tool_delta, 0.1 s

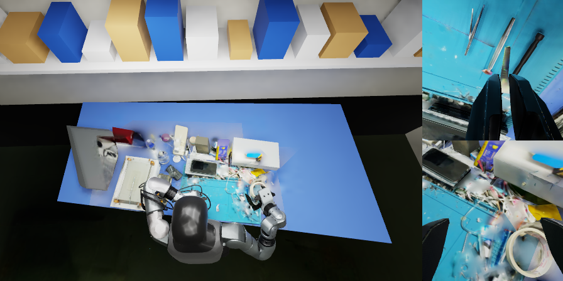R 227 953 161, -37 57 73, 90 5 42, 82. L -59 1075 140, -1 100 6, -96 0 -27, 8. Camera 1157, 2 91 41, 100 -2 0

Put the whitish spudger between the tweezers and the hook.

R500500500 L518473514502497517492
